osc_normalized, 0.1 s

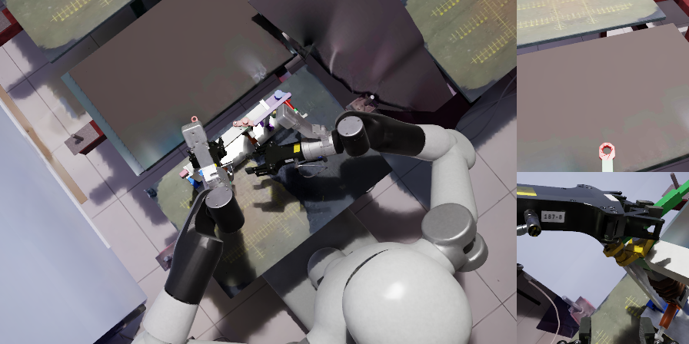R 422 7 236, 44 83 -35, 64 -56 -53, 39. L 534 71 241, 67 -21 -71, -29 -96 1, 10. Camera 329 67 1302, 6 -5 -100, -63 -77 0

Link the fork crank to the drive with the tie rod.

[0.000, 0.000, 0.000, 0.000, 0.000, 0.000, -0.11, 0.000, 0.000, 0.000, 0.000, 0.000, 0.000, 1.00]
